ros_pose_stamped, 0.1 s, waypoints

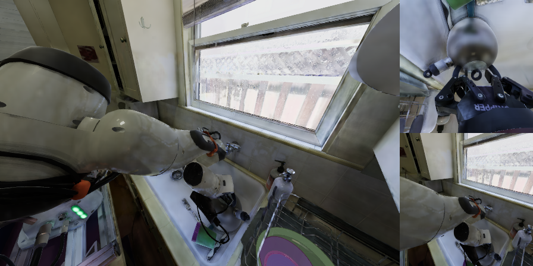R 527 -328 -11, 56 -2 -83, 3 100 0, 55. Camera 176 -539 556, 57 67 -47, 76 -65 1
pose: {position: {x: 0.5269, y: -0.3282, z: -0.0106}, orientation: {x: 0.015, y: 0.955, z: -0.005, w: 0.295}}
gripper: {position: 0.0549}

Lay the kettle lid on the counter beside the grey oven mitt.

pose: {position: {x: 0.5269, y: -0.3282, z: -0.0106}, orientation: {x: 0.012, y: 0.956, z: -0.004, w: 0.294}}
gripper: {position: 0.0155}
